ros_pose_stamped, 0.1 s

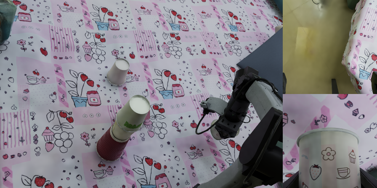R 153 -510 108, -22 -26 -94, 44 -89 14, 61. L 269 277 322, 46 1 -89, 3 -100 0, 98. Camera 76 199 846, 32 -53 -79, -50 -80 33
right_pose: {position: {x: 0.1535, y: -0.5097, z: 0.1077}, orientation: {x: 0.962, y: 0.212, z: -0.136, w: 0.105}}
right_gripper: {position: 0.0605}
left_pose: {position: {x: 0.2689, y: 0.2773, z: 0.3217}, orientation: {x: -0.971, y: -0.015, z: -0.239, w: 0.001}}
left_gripper: {position: 0.0982}

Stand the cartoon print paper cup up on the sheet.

right_pose: {position: {x: 0.1680, y: -0.4632, z: 0.0855}, orientation: {x: 0.978, y: 0.198, z: -0.006, w: 0.069}}
right_gripper: {position: 0.0593}
left_pose: {position: {x: 0.2690, y: 0.2773, z: 0.3219}, orientation: {x: -0.971, y: -0.014, z: -0.239, w: 0.002}}
